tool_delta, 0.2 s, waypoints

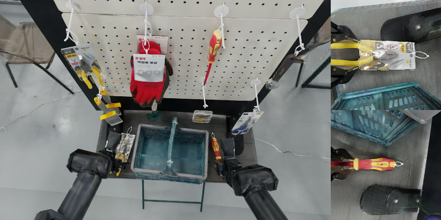R 239 1037 250, -5 91 42, 99 0 12, 9. L -224 1037 243, 5 97 22, 97 0 -24, 52. Camera 1060, 0 90 45, 100 1 0

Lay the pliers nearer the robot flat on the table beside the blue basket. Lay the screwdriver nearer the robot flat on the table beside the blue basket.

R500497500500500500491 L499501501500500500484
